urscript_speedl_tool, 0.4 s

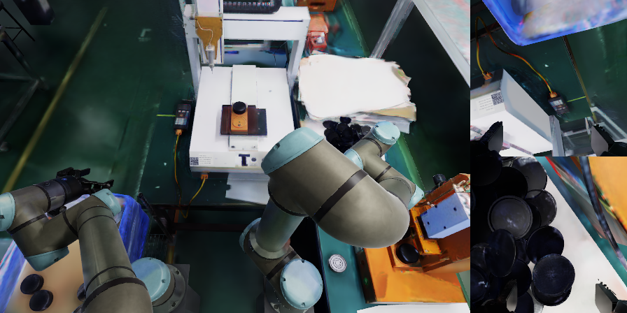R 448 920 494, 0 100 3, -60 3 -80, 78. L -433 768 418, 25 69 68, -90 -10 42, 87. Camera 993, 1 84 54, 100 -1 0

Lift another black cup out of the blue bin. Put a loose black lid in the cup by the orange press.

speedl(in_tool([0.000, 0.000, 0.000, 0.00, 0.00, 0.00]), a=5) # right
rq_move(28) # right
speedl(in_tool([0.351, 0.138, -0.085, -0.39, 0.71, -0.96]), a=5) # left
rq_move(1) # left
